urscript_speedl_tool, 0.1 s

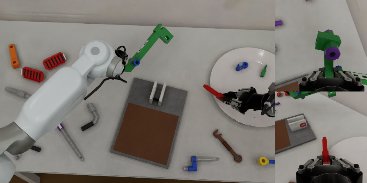R 289 1029 453, -56 71 43, 63 4 77, 18. L -51 980 542, 14 90 42, 41 -43 80, 22. Camera 1092, 0 91 42, 100 0 0

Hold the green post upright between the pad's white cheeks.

speedl(in_tool([0.041, -0.060, 0.103, 0.42, -0.03, -0.52]), a=5) # right
rq_move(255) # right
speedl(in_tool([-0.032, 0.023, -0.026, -0.31, 0.31, 0.63]), a=5) # left
rq_move(255) # left
